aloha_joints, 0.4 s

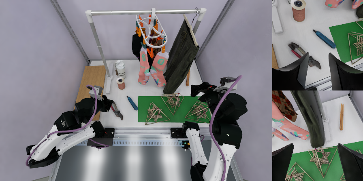R joints -11 24 60 -47 -8 13, 180 -311 355, 98 -6 -19, -10 -96 -24, 86. L joints -53 25 49 -52 -26 -26, 153 206 260, 82 -37 -42, -32 -93 20, 39. Camera -122 17 865, 49 3 -87, 0 -100 -3
[-0.924, 0.437, 0.864, -0.916, -0.450, -0.448, 0.45, -0.195, 0.424, 1.054, -0.818, -0.132, 0.223, 1.00]

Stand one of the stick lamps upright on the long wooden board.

[-1.177, 0.518, 0.810, -0.819, -0.515, -0.467, 0.44, -0.385, 0.562, 1.155, -0.734, -0.052, 0.121, 1.00]
